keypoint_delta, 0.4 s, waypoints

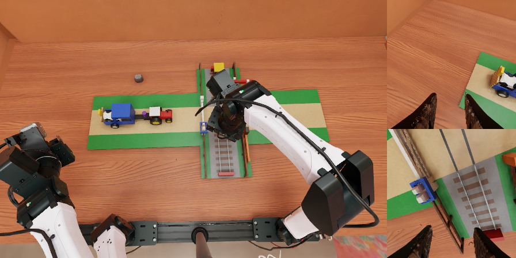R 83 676 235, -15 99 2, 91 14 -39, 42. L -393 608 180, -37 58 73, 89 -1 46, 32. Camera 795, 0 94 34, 100 0 0

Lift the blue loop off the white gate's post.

R438514480517497546538482599 L500500500504500502496500498
